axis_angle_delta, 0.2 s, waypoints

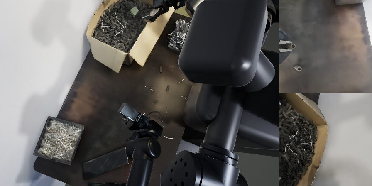R 354 -334 267, 78 20 -59, 27 -96 2, 107. L 256 129 58, 58 -2 -81, -18 -98 -10, 8. Camera 162 197 953, 9 -23 -97, -93 -36 0

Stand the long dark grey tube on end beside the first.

left position: 0.2 -0.6 -0.8; rotation: -0.28 -0.91 0.30 8.1; gripper: 0.0
